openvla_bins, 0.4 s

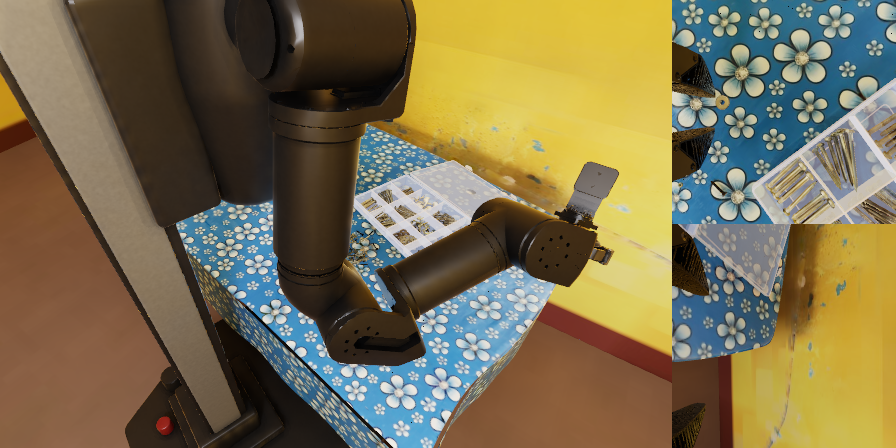R 452 28 803, 51 -1 86, 79 40 -47, 92. L 8 -129 1081, 1 73 69, -9 69 -72, 27. Camera 697, 0 -72 -69

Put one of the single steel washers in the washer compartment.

128 128 128 128 128 128 255 129 127 136 128 125 127 72
